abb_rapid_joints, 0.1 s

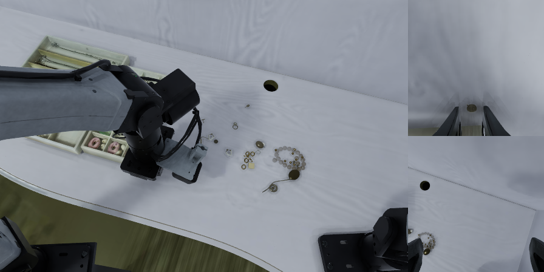R joints -13 78 99 -85 -5 -12, 276 -358 306, 46 -2 -89, 1 -100 2, 98. L joints -49 98 55 -47 0 60, 183 101 17, 1 0 -100, -94 33 -1, 22. Camera -34 27 567, 46 -5 -89, -4 -100 3
T_ROB_R: MoveAbsJ [-13.2,77.7,99.1,-84.6,-5.2,-12.3], vmax, fine, tool0;
T_ROB_R: g_MoveTo 98.2;
T_ROB_L: MoveAbsJ [-49.1,97.5,55.3,-47.4,-0.2,60.5], vmax, fine, tool0;
T_ROB_L: g_MoveTo 21.9;

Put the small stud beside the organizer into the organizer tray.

T_ROB_L: MoveAbsJ [-49.1,99.1,55.4,-46.8,-0.2,60.4], vmax, fine, tool0;
T_ROB_L: g_MoveTo 21.5;
